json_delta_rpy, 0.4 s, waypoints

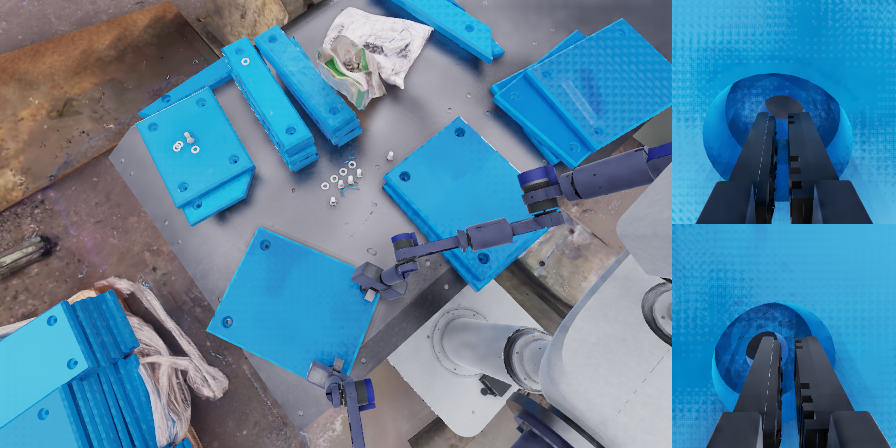R 313 175 52, 13 33 -94, 90 37 25, 5. L 190 438 45, 4 4 -100, -91 -41 -5, 4. Camera 326 287 1196, 18 -16 -97, -67 -74 -1

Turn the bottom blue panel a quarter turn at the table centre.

{"right": {"position": {"x": 0.0, "y": 0.1, "z": -5.5}, "rotation": {"roll": 0.0, "pitch": 0.1, "yaw": 0.2}, "grip": 0.05}, "left": {"position": {"x": 0.2, "y": -0.2, "z": -0.1}, "grip": 0.04}}
